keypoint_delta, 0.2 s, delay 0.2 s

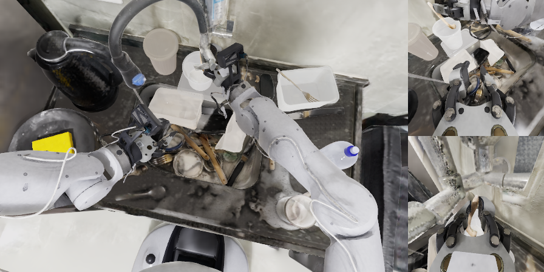R 3 608 428, -60 -11 79, 78 15 61, 15. L -93 625 188, 65 47 60, 66 4 -75, 20. Camera 859, 0 96 26, 100 0 0

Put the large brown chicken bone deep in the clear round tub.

R496500494506508505483497487 L500500500502501497497500504
